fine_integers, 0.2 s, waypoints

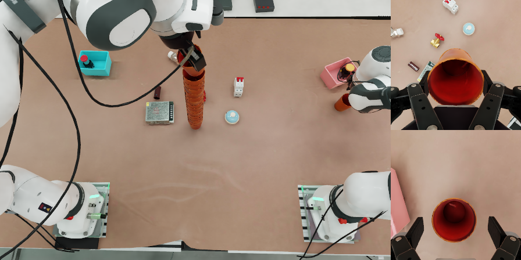R 446 -666 97, 4 -32 -95, -99 -12 0, 88. L 346 52 531, 15 -21 -97, -80 -60 0, 68. Camera -39 29 1061, 32 2 -95, 1 -100 -1
44640,-66602,9670,21779,-19194,3519,8803,34601,5219,53071,26821,-13462,3524,6839

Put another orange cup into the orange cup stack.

45011,-66698,8631,21808,-19236,3494,8832,34706,5017,52706,26762,-13494,3582,2832
